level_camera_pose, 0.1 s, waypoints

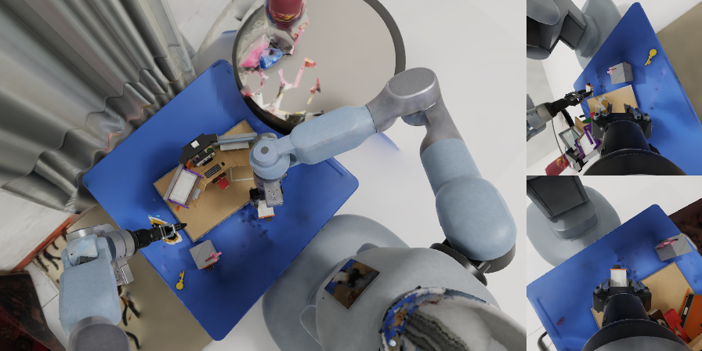R 8 1250 100, -4 95 -30, -98 -9 -16, 45. L -231 1178 38, 54 81 25, -79 59 -20, 36. Camera 1304, 0 99 15, 100 0 0
R502813275496595470402491484045 L442795259554581525421559480036

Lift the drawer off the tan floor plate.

R502803275477590464407469482000 L448792257554578531432562461036
